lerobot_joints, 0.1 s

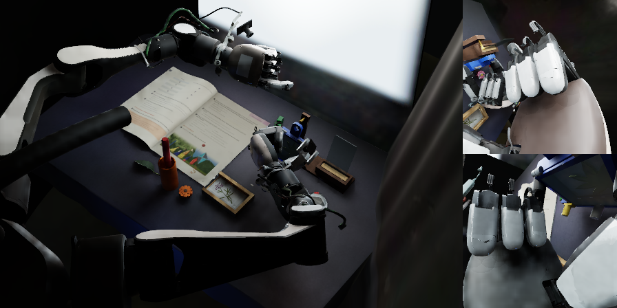R joints -46 -86 97 -29 53 -128, 574 -101 103, 84 -3 -55, -11 -99 -11, 77, tips 18 120 76, 20 18 85, 9 71 10, 26 66 -2, 39 65 -17. L joints 13 -90 120 81 -66 45, 622 -4 238, 31 -35 -88, -8 -94 34, 88, tips 33 -121 79, 29 -5 84, 25 -66 19, 40 -65 2, 52 -63 -12. Camera -208 -462 1119, 51 36 -79, 58 -82 0
{"right_j1.pos": -45.7, "right_j2.pos": -85.5, "right_j3.pos": 96.9, "right_j4.pos": -28.6, "right_j5.pos": 53.4, "right_j6.pos": -128.2, "right_grip.pos": 82, "right_thumb_x.pos": 18.3, "right_thumb_y.pos": 120.4, "right_thumb_z.pos": 76.1, "right_index_x.pos": 20.3, "right_index_y.pos": 17.6, "right_index_z.pos": 85.0, "right_middle_x.pos": 9.2, "right_middle_y.pos": 71.0, "right_middle_z.pos": 9.9, "right_ring_x.pos": 25.7, "right_ring_y.pos": 65.6, "right_ring_z.pos": -2.2, "right_little_x.pos": 39.0, "right_little_y.pos": 65.4, "right_little_z.pos": -17.3, "left_j1.pos": 13.0, "left_j2.pos": -90.3, "left_j3.pos": 119.6, "left_j4.pos": 80.9, "left_j5.pos": -65.7, "left_j6.pos": 45.4, "left_grip.pos": 93, "left_thumb_x.pos": 33.4, "left_thumb_y.pos": -121.5, "left_thumb_z.pos": 79.2, "left_index_x.pos": 29.3, "left_index_y.pos": -5.4, "left_index_z.pos": 84.3, "left_middle_x.pos": 25.4, "left_middle_y.pos": -66.2, "left_middle_z.pos": 18.8, "left_ring_x.pos": 39.5, "left_ring_y.pos": -65.0, "left_ring_z.pos": 2.1, "left_little_x.pos": 52.3, "left_little_y.pos": -62.8, "left_little_z.pos": -11.8}

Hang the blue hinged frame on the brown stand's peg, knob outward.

{"right_j1.pos": -45.3, "right_j2.pos": -85.6, "right_j3.pos": 97.1, "right_j4.pos": -28.9, "right_j5.pos": 53.5, "right_j6.pos": -128.2, "right_grip.pos": 34, "right_thumb_x.pos": 18.3, "right_thumb_y.pos": 120.4, "right_thumb_z.pos": 76.0, "right_index_x.pos": 20.3, "right_index_y.pos": 17.5, "right_index_z.pos": 85.0, "right_middle_x.pos": 9.2, "right_middle_y.pos": 71.0, "right_middle_z.pos": 9.9, "right_ring_x.pos": 25.7, "right_ring_y.pos": 65.6, "right_ring_z.pos": -2.2, "right_little_x.pos": 39.0, "right_little_y.pos": 65.4, "right_little_z.pos": -17.2, "left_j1.pos": 13.0, "left_j2.pos": -90.3, "left_j3.pos": 119.6, "left_j4.pos": 80.9, "left_j5.pos": -65.7, "left_j6.pos": 45.4, "left_grip.pos": 99, "left_thumb_x.pos": 33.5, "left_thumb_y.pos": -121.4, "left_thumb_z.pos": 79.2, "left_index_x.pos": 29.5, "left_index_y.pos": -6.0, "left_index_z.pos": 84.3, "left_middle_x.pos": 25.4, "left_middle_y.pos": -66.2, "left_middle_z.pos": 18.8, "left_ring_x.pos": 39.5, "left_ring_y.pos": -65.0, "left_ring_z.pos": 2.1, "left_little_x.pos": 52.3, "left_little_y.pos": -62.8, "left_little_z.pos": -11.8}
